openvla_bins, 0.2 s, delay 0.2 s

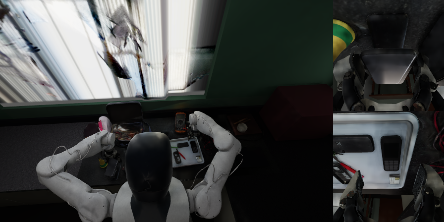R 220 232 1197, 3 72 70, 99 -13 9, 85. L -391 374 1102, 1 79 61, 100 3 -6, 80. Camera 1145, -1 -65 -76

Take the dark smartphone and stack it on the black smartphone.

129 140 143 127 128 128 118 129 140 142 127 128 128 82
